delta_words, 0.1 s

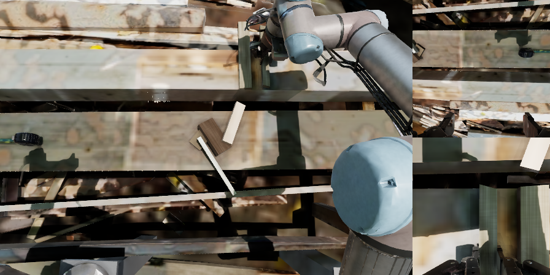R 192 799 455, -2 100 -2, -100 -2 1, 24. L -396 375 119, 2 88 48, -100 2 1, 88. Camera 1548, -1 97 23, 100 1 0

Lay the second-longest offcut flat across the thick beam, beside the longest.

R left 2 down 9 near 1 tipaway 0 close 20
